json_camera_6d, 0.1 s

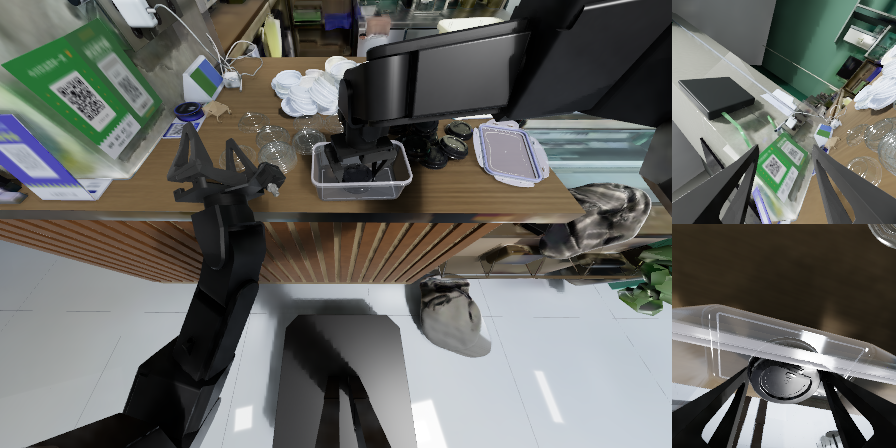R 47 -109 424, 1 51 86, 95 -26 15, 81. L -187 -127 284, -24 -97 3, 39 -7 92, 60. Base. Camera 338, -1 -50 -87
{"right": {"position": [0.047, -0.109, 0.424], "rotation": [-0.299, -0.818, 0.492, 0.954, -0.260, 0.147], "gripper": 0.081}, "left": {"position": [-0.187, -0.127, 0.284], "rotation": [0.892, -0.228, -0.390, 0.385, -0.070, 0.920], "gripper": 0.060}, "base": [0.000, 0.000, 0.000]}

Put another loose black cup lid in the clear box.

{"right": {"position": [0.047, -0.109, 0.424], "rotation": [-0.299, -0.818, 0.492, 0.954, -0.260, 0.147], "gripper": 0.094}, "left": {"position": [-0.187, -0.127, 0.284], "rotation": [0.892, -0.229, -0.391, 0.385, -0.068, 0.920], "gripper": 0.060}, "base": [0.000, 0.000, 0.000]}
